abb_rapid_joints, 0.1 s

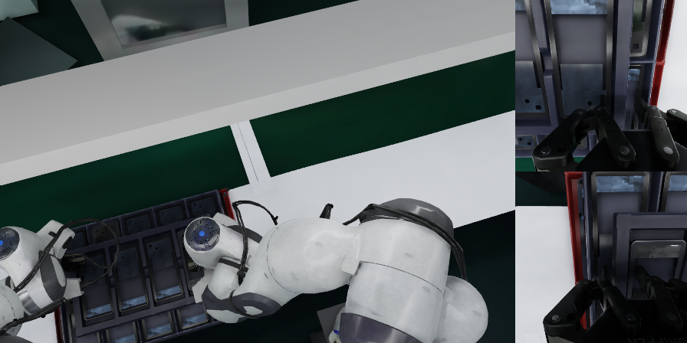R joints 46 4 4 -154 0 158 50, 264 17 63, 0 0 -100, 2 100 0, 44. L joints 23 -2 -10 -162 0 161 13, 358 390 63, 0 0 -100, 2 100 0, 44. Camera 53 -33 1213, 35 -11 -93, -29 -96 0
T_ROB_R: MoveAbsJ [45.9,4.3,4.3,-153.6,-0.2,158.3,50.5], vmax, fine, tool0;
T_ROB_R: g_MoveTo 44.0;
T_ROB_L: MoveAbsJ [22.7,-1.9,-10.0,-162.3,0.0,160.8,13.1], vmax, fine, tool0;
T_ROB_L: g_MoveTo 43.9;

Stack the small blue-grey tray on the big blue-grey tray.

T_ROB_R: MoveAbsJ [46.1,2.9,4.2,-153.8,-0.7,156.5,51.0], vmax, fine, tool0;
T_ROB_R: g_MoveTo 44.3;
T_ROB_L: MoveAbsJ [22.6,-3.6,-10.1,-162.3,-0.8,159.4,13.2], vmax, fine, tool0;
